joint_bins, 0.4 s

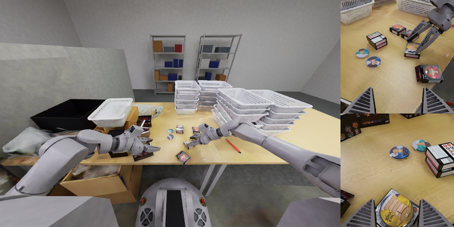R joints -46 -56 -39 -94 28 -26 45, 410 -135 46, 31 64 -71, 90 -43 0, 70. L joints 93 40 -14 -148 -22 65 -38, 276 123 168, 51 -57 -64, -75 -67 0, 77. Base. Camera -116 24 652, 84 0 -54, 1 -100 0

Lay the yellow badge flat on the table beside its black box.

129 131 127 131 127 129 127 138 128 128 128 128 128 128 128 166 128 128 128
